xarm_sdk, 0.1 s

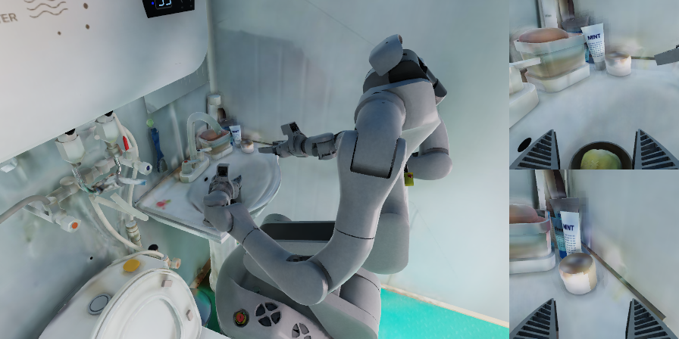R 395 -298 185, 79 -45 -43, -48 -87 3, 74. L 475 -71 149, 33 -88 -35, -94 -33 -4, 79. Camera 28 752 824, 31 -76 -56, -93 -38 0
right.set_servo_cartesian([394.5, -298.2, 184.9, 176.1, -64.7, -25.5])
right.set_gripper_position(522)
left.set_servo_cartesian([475.2, -71.1, 149.1, -173.4, -69.5, -76.6])
left.set_gripper_position(560)

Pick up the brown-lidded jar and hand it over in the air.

right.set_servo_cartesian([413.0, -298.6, 181.7, 173.6, -64.7, -23.8])
right.set_gripper_position(528)
left.set_servo_cartesian([467.7, -63.5, 157.2, -172.1, -71.0, -79.6])
left.set_gripper_position(564)
